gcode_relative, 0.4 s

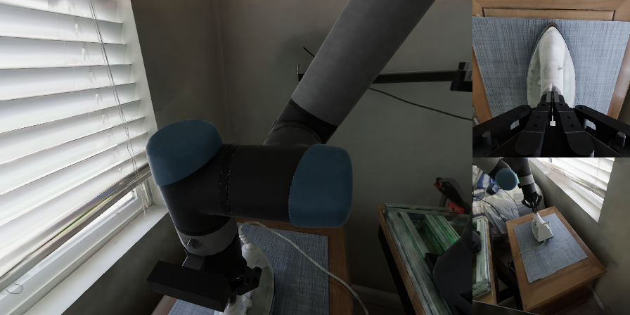R 396 97 147, 0 -20 -98, 100 0 0, 1. Camera 269 344 500, 33 -87 -37, -94 -32 -8

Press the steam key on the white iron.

G91 G1 X0.0 Y-0.1 Z-2.6 A0.0 B0.0 C0.0 S0.0
